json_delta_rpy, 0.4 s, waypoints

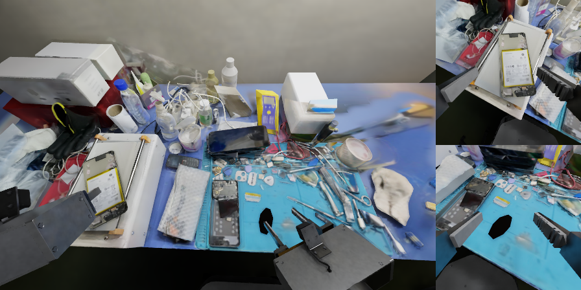R 470 -38 71, 66 30 -68, 40 -92 -1, 67. L 476 359 193, 54 29 -79, 44 -90 -2, 78. Camera 434 93 466, 50 4 -86, 3 -100 -3

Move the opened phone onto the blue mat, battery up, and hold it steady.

{"right": {"position": {"x": 4.7, "y": 9.1, "z": -13.2}, "rotation": {"roll": 0.1, "pitch": 0.1, "yaw": 0.1}, "grip": 0.73}, "left": {"position": {"x": 10.5, "y": -7.9, "z": -12.4}, "rotation": {"roll": 1.3, "pitch": -4.7, "yaw": 3.9}}}
